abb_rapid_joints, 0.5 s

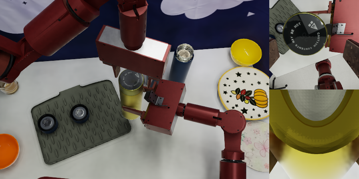R joints 114 -98 -91 -84 63 78 -68, 397 7 221, 25 94 -25, 97 -26 0, 64. L joints -23 111 145 39 -83 -122 130, 388 0 375, 0 0 -100, -25 -97 0, 74. Camera 80 -32 962, 42 4 -91, 9 -100 0
T_ROB_R: MoveAbsJ [113.9,-98.2,-91.4,-84.0,63.4,78.4,-67.6], vmax, fine, tool0;
T_ROB_R: g_MoveTo 64.4;
T_ROB_L: MoveAbsJ [-22.6,111.4,145.1,39.0,-83.2,-122.4,129.8], vmax, fine, tool0;
T_ROB_L: g_MoveTo 74.0;

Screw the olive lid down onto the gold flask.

T_ROB_R: MoveAbsJ [121.7,-103.1,-104.2,-57.2,69.0,51.3,-77.0], vmax, fine, tool0;
T_ROB_R: g_MoveTo 23.6;
